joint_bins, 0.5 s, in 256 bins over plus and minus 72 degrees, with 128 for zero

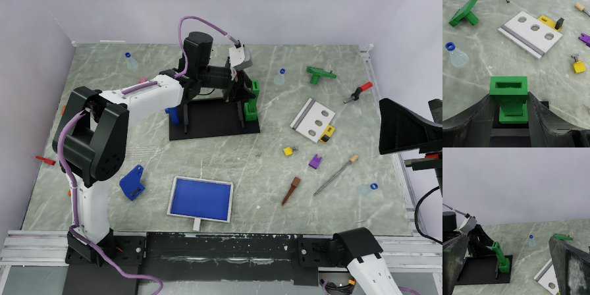R joints 14 23 54 -20 6 11, 193 -272 430, 97 12 21, 17 -96 -22, 90. L joints -30 126 90 11 52 20, 429 -84 144, 10 -96 -26, -99 -10 0, 34. Camera 1 -1 720, 39 1 -92, 1 -100 0

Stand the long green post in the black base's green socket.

128 128 128 128 128 128 255 128 129 127 129 128 127 0
